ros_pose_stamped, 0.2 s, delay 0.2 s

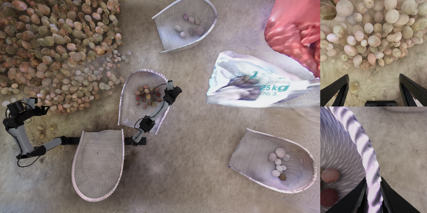R 491 -622 121, 71 5 -71, 17 -98 10, 21. L 281 351 312, 46 -1 -89, -1 -100 1, 82. Camera 161 -542 1433, 12 0 -99, 0 -100 0
right_pose: {position: {x: 0.4906, y: -0.6218, z: 0.1208}, orientation: {x: 0.918, y: 0.099, z: 0.383, w: 0.013}}
right_gripper: {position: 0.0207}
left_pose: {position: {x: 0.2808, y: 0.3511, z: 0.3122}, orientation: {x: 0.972, y: -0.002, z: 0.234, w: 0.004}}
left_gripper: {position: 0.0819}

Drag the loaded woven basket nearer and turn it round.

right_pose: {position: {x: 0.4953, y: -0.5610, z: 0.1459}, orientation: {x: 0.896, y: 0.151, z: 0.414, w: -0.047}}
right_gripper: {position: 0.0000}
left_pose: {position: {x: 0.2966, y: 0.2911, z: 0.3009}, orientation: {x: 0.968, y: -0.008, z: 0.244, w: 0.057}}
left_gripper: {position: 0.0604}
